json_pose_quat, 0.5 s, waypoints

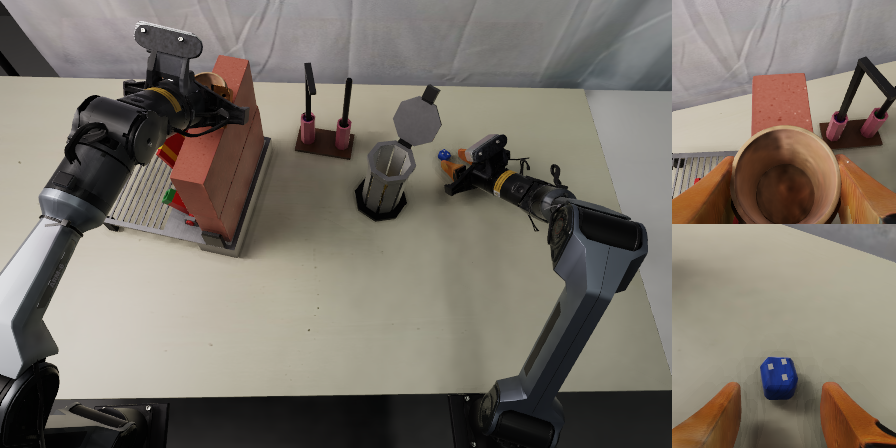R 522 -315 23, 72 47 -51, 54 -84 0, 47. L 447 144 321, 75 -21 -63, -27 -96 0, 55. Camera 0 1 847, 41 -6 -91, -3 -100 5
{"right": {"position": [0.522, -0.315, 0.023], "rotation": [0.138, -0.833, -0.247, -0.475], "gripper": 0.047}, "left": {"position": [0.447, 0.144, 0.321], "rotation": [0.056, 0.894, -0.122, 0.428], "gripper": 0.055}}

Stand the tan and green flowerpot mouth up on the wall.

{"right": {"position": [0.537, -0.305, 0.018], "rotation": [0.142, -0.833, -0.240, -0.478], "gripper": 0.046}, "left": {"position": [0.444, 0.146, 0.317], "rotation": [0.059, 0.894, -0.116, 0.430], "gripper": 0.014}}
